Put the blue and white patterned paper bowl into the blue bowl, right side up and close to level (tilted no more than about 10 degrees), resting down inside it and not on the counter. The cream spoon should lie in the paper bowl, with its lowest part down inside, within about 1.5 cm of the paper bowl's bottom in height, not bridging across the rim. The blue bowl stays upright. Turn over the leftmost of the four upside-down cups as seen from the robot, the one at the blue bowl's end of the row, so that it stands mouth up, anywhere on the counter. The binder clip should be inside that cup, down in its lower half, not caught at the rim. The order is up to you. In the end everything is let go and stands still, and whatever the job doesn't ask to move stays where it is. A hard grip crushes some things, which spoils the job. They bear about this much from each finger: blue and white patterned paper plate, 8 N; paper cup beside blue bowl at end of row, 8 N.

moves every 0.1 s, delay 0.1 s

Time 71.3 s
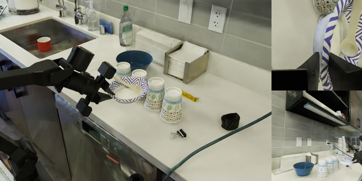C535 R479627438565563544552422535008

R491472545500492500500
R499475551500493500500
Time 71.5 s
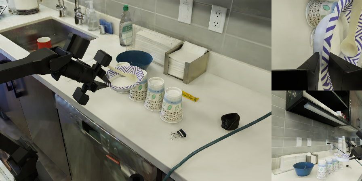C535 R476621446562563548550422538008

R505479556500495500500
R507481558500496500500
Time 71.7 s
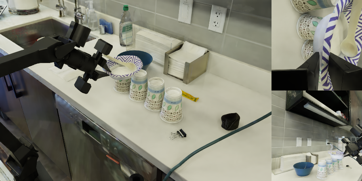C535 R477616457559563550548422540008

R508486558500497500500
R508491557501497500500
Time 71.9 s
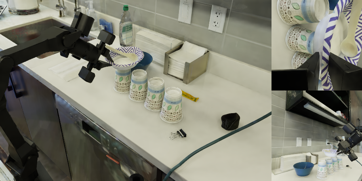C535 R479612472558563553547422542008

R509499555
R509505556
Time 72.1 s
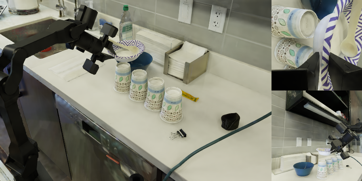C535 R480612480557562553546422542008

R509513555
R510519555500499500500
